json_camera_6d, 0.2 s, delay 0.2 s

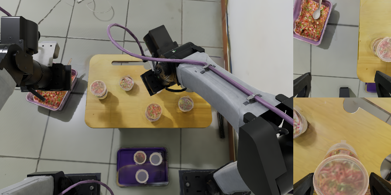R 39 -54 674, -13 9 99, 88 -45 16, 63. L -261 -45 598, -3 7 100, 100 -3 3, 75. Camera 717, 1 -31 -95
{"right": {"position": [0.039, -0.054, 0.674], "rotation": [-0.455, -0.890, 0.026, 0.881, -0.446, 0.159], "gripper": 0.063}, "left": {"position": [-0.261, -0.045, 0.598], "rotation": [-0.030, -0.997, 0.069, 0.999, -0.028, 0.031], "gripper": 0.075}}

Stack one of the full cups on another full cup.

{"right": {"position": [0.037, -0.054, 0.681], "rotation": [-0.456, -0.889, 0.031, 0.881, -0.447, 0.156], "gripper": 0.054}, "left": {"position": [-0.261, -0.045, 0.598], "rotation": [-0.030, -0.997, 0.069, 0.999, -0.028, 0.031], "gripper": 0.075}}
